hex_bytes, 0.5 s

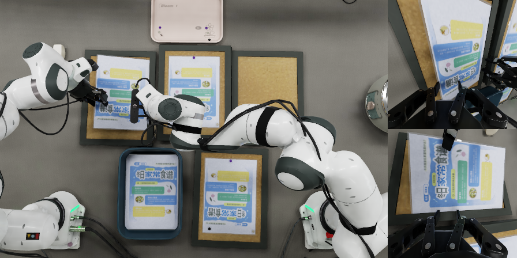R -180 1236 207, -32 93 18, 6 -17 98, 51. L -367 1190 210, 30 91 -29, 94 -33 -7, 55. Camera 1267, 0 100 9, 100 0 0

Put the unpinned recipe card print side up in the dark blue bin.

8008008008008008007047AF8DF6E26A58358D5619
